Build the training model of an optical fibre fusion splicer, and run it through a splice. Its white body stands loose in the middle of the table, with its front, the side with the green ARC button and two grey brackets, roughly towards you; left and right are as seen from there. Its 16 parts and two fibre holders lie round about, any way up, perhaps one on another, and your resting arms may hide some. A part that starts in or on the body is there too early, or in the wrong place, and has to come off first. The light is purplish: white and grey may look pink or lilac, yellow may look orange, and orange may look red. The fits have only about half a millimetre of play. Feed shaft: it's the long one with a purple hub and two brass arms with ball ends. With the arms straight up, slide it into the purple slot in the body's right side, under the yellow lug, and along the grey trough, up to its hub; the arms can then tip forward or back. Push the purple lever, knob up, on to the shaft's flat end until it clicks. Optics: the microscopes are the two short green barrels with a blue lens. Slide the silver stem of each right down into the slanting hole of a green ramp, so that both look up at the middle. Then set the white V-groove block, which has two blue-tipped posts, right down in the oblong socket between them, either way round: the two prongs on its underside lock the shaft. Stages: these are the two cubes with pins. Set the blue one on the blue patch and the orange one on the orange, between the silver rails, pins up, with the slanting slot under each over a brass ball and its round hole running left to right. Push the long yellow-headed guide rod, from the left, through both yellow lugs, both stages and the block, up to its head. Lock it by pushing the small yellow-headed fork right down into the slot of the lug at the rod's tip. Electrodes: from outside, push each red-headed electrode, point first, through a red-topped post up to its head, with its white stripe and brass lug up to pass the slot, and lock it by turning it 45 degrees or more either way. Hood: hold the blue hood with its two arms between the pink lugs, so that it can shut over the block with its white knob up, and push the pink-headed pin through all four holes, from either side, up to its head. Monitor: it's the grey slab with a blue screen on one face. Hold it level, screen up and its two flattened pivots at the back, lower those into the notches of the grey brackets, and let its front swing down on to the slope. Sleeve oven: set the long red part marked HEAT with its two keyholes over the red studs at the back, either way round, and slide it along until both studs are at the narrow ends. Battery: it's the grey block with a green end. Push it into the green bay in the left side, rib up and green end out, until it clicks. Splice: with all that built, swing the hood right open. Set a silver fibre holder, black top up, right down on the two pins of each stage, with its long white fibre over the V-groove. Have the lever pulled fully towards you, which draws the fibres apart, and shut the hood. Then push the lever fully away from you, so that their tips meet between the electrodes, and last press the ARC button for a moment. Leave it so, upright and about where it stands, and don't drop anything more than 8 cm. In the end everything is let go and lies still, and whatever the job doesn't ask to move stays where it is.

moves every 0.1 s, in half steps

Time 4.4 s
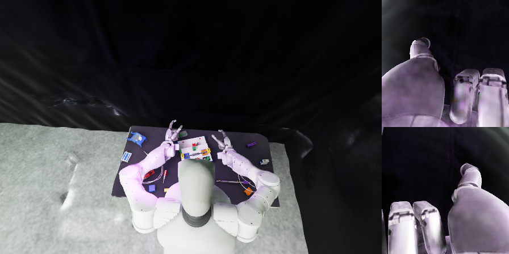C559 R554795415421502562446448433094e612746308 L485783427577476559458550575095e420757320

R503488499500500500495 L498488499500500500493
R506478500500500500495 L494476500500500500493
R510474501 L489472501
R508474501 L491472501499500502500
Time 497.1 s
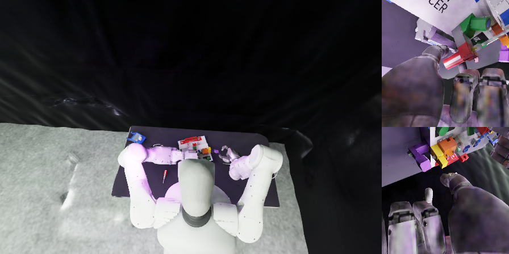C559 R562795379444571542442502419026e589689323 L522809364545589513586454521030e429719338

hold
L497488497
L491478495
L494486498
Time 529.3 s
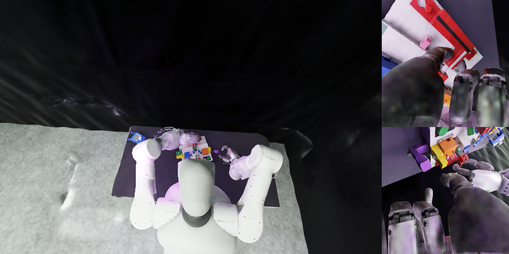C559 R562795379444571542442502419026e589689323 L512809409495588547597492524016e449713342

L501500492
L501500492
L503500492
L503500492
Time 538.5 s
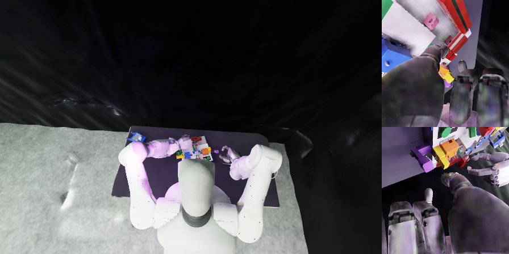C559 R563796379446573540442502418029e588689323 L510802400533576556583448521031e431716338

R522514493493494485500
R521514494494494487500e506496496
R511508498496496492500e524500491
R516508497496498492500
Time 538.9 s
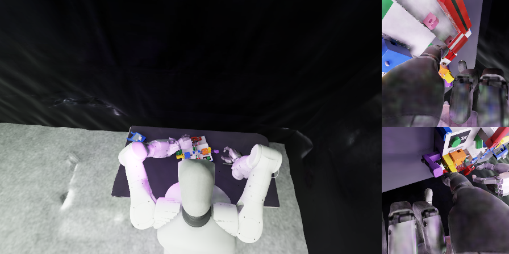C559 R567799377451580535446504416030e587688323 L510802400533576556583448521031e431716338

R521512494494496487500
R522514493492494487500
R521514494494494487500e501498498
R511508498497496490500e515500494
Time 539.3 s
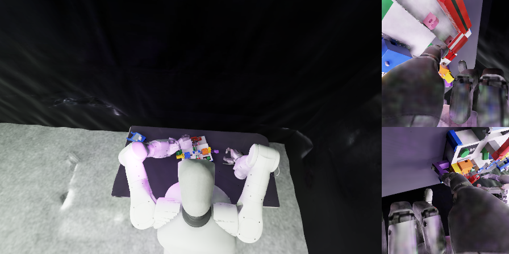C559 R571802376457586529450504414030e585688324 L510802400533576556583448521031e431716338

R514508496497498490500
R521512494494496487500
R522516493492494487500
R522516493492494487500
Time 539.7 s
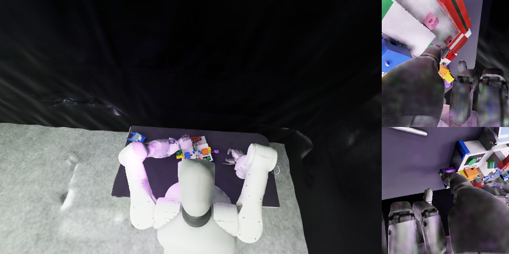C559 R576804375464590524453505412030e583687324 L510802400533576556583448521031e431716338

R512510496496496492500
R512508496496496492500e504502499
R519512494494496487500e497502501
R523514495494496485500
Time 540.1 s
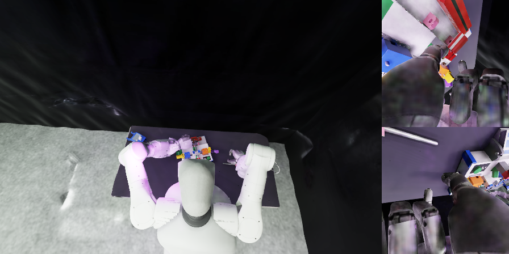C559 R579807374471594520456505410030e581688325 L510802400533576556583448521031e431716338

R521516494492494487500
R512510496494496492500
R512508496496496492500
R522514493494496487500e497504503
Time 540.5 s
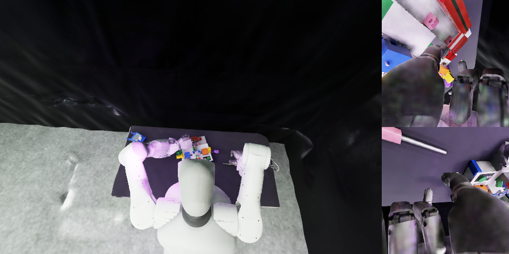C559 R583809373478596515460505409030e578689326 L510802400533576556583448521031e431716338

R523516493493496485500e497506503
R521514494494496487500
R512508496496496492500
R512508496496496492500
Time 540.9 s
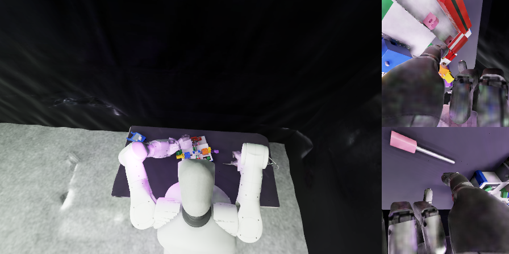C559 R587812372486598510463504407030e577690327 L510802400533576556583448521031e431716338

R516512495495496490500
R515512494495496490500e511504499
R513510494494496492500e518500498
R514508496496498492500
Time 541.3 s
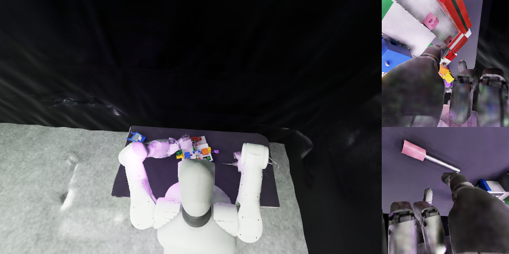C559 R590814370493600506466503406030e577691327 L510802400533576556583448521031e431716338

R514508496496498492500
R510506497498498495500
R507506498498498495500e518500498
R507506498498498495500e521498494
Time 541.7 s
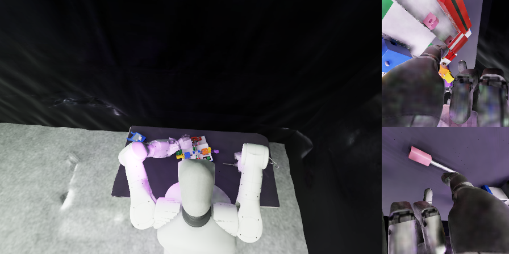C559 R592815370497600504468503405030e578691328 L510802400533576556583448521031e431716338

R510504497498498495500
R508504496
R507504498498498495500
R507504498e516500497
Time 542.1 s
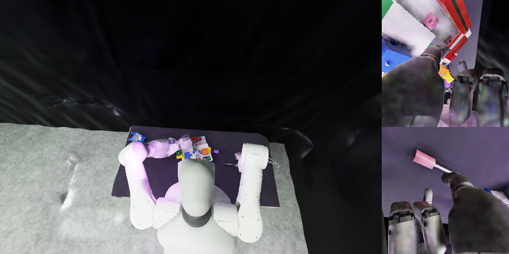C559 R594816369500600502469502405030e578692328 L510802400533576556583448521031e431716338

R505504498497500497500e523500493
R507504498497500497500
R506504500499498496500
R507504498
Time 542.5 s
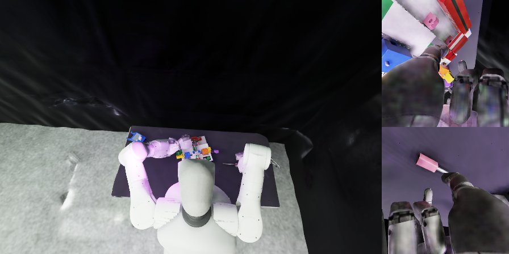C559 R595817369503600501470502405030e580692327 L510802400533576556583448521031e431716338

R507504498499498497500e516500497
R507504498498498495500e518500496
R507504498
R504504499499498497500
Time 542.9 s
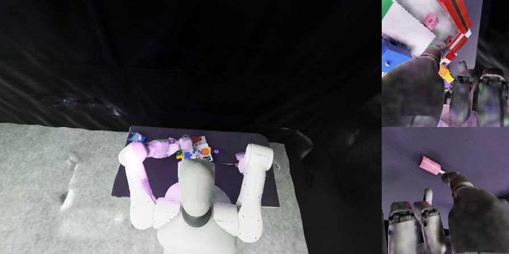C559 R596818369505600500471502404030e582692327 L510802400533576556583448521031e431716338

R504502499
hold
hold
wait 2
R500514500
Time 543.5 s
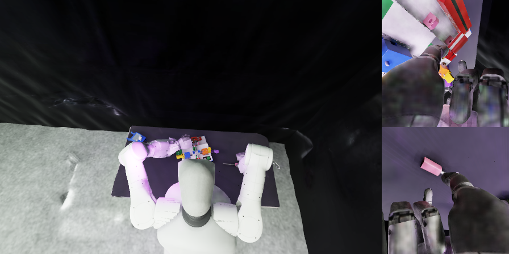C559 R597818369506600500472501404030e582692327 L510802400533576556583448521031e431716338

R502524501
R503528499
R503528499500502500500
R501516498e520512498
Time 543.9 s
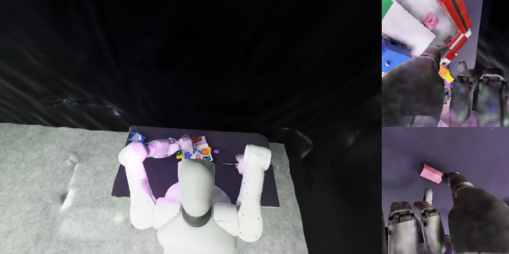C559 R597824368506600499472501404030e583698329 L510802400533576556583448521031e431716338

R502516501e520512498
R504522501
R501522498
R500518500
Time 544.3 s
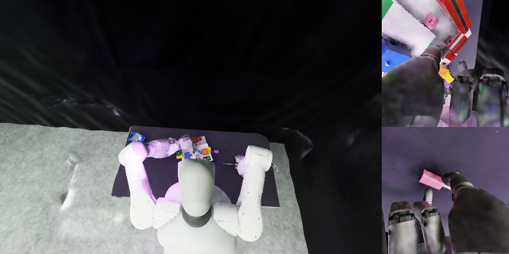C559 R597828368506600499471501404030e585701329 L510802400533576556583448521031e431716338

R502516501
R502508501500500500478
R500502500500500500478e510500497
R500500500500500500493e510498497
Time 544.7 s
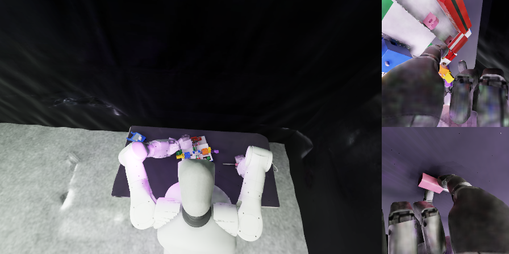C559 R598830368506600499472501404016e586703329 L510802400533576556583448521031e431716338

hold
hold
hold
R500488500500502500506
R499476502
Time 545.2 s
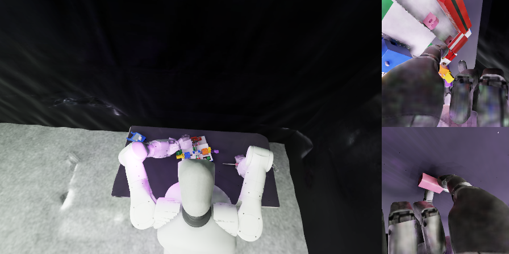C559 R597828368506600499471501404016e587701328 L510802400533576556583448521031e431716338

R501472503
R500472500
R500472500
R500474500
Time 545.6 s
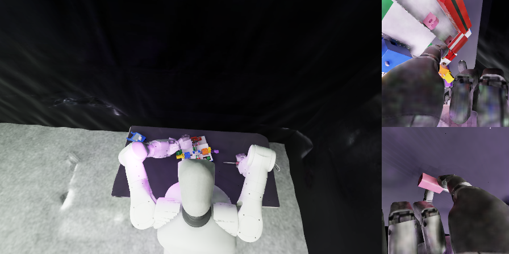C559 R598823368506600499471501404016e586696327 L510802400533576556583448521031e431716338

R499486502e511486491
R499496502e513496494
hold
hold
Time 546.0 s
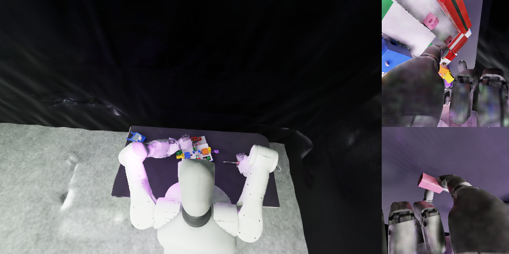C559 R598821368506600499471501404016e588695326 L510802400533576556583448521031e431716338

hold
L487498500498494493500
L477496500498490489500
L472498503498488489500
L472498501498490489500
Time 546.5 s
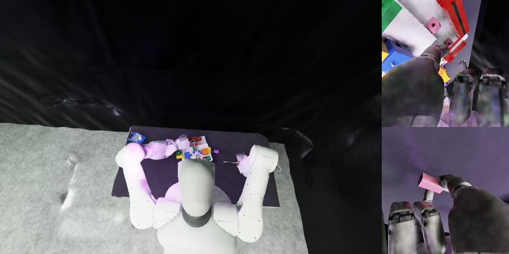C559 R598821369506600499471501404016e588695326 L506801400535574557577442528031e427717337

L479498499496492492500
L478498501497492490500
L474498502498490489500e465520484
L470498500498488489500e462524481
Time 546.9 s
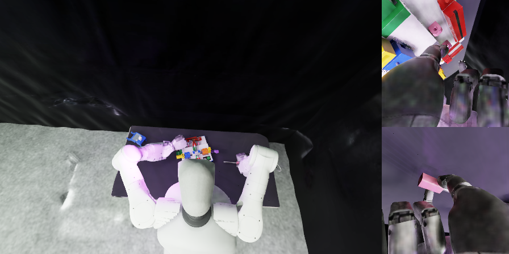C559 R598821369506600499471501404016e588695326 L502801400536573558571438533031e423719335

L470498502498488489500
L478498501499492491500
L480498502497492490500
L474498502498490489500
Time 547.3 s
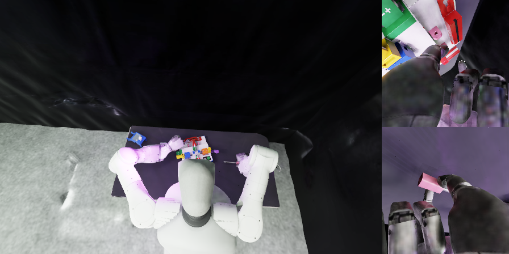C559 R598821369506600499471501404016e588695326 L496800400538571559563433539031e418721332

L470498500498488489500e464526475
L472500501496488488500e463530473
L477502500496492492500
L479500499498492493500
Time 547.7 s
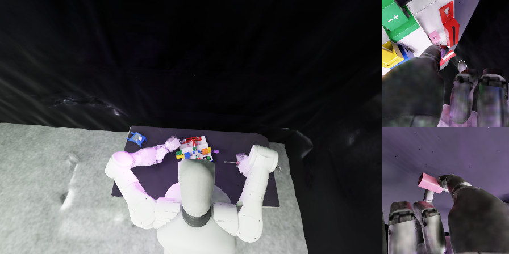C559 R598821369506600499471501404016e588695326 L490800401539569561554429546031e412726327

L475498500498490489500
L472500501496488488500e473526474
L472500501498488489500e472530471
L477504499498492493500
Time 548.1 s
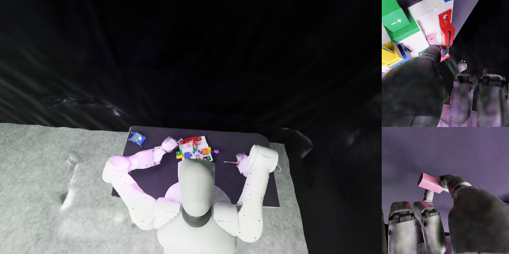C559 R598821369506600499471501404016e588695326 L485799401539567563544426551031e407730323

L478500501497492490500
L474498502498490489500
L470502500498488489500e479522474
L472500501496488488500e478528471
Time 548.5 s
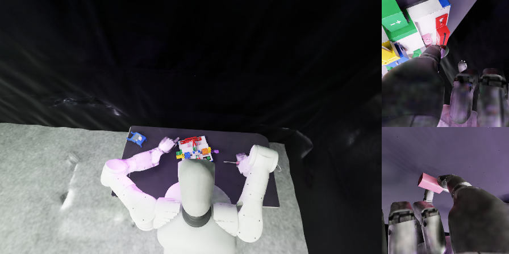C559 R598821369506600499471501404016e588695326 L481799401540565565534424555031e405732320

L477506499496492492500
L479504499498492493500
L474500502498490489500
L470500500496490486500e485520476
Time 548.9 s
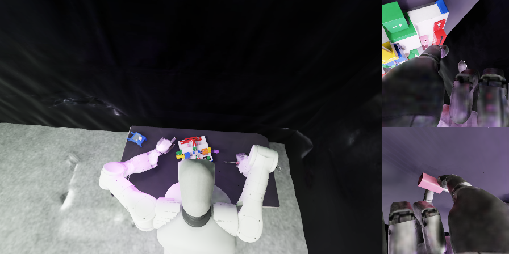C559 R598821369506600499471501404016e588695326 L475799402541563566523423559031e402735316

L470502500498488489500e484524471
L477506499496492492500
L479502499496492492500
L474500502497490490500
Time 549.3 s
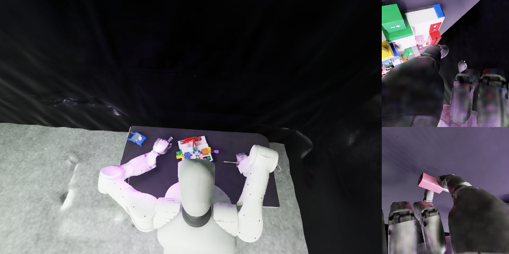C559 R598821369506600499471501404016e588695326 L471799402541562567514423562031e400737313

L472502501498488489500e491520478
L472502501498488489500e490524473
L477506499496492492500
L479502499497492490500
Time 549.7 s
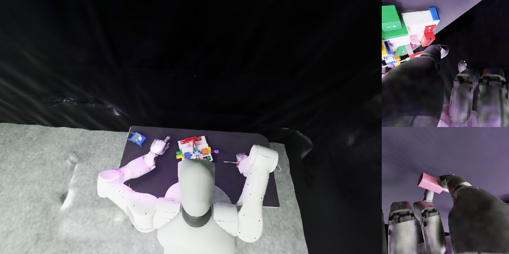C559 R598821369506600499471501404016e588695326 L465799402540560570502424564031e398741308

L475500500498490489500
L472502501498488489500
L472502501498488489500e493520477
L478502501498492493500e494522475
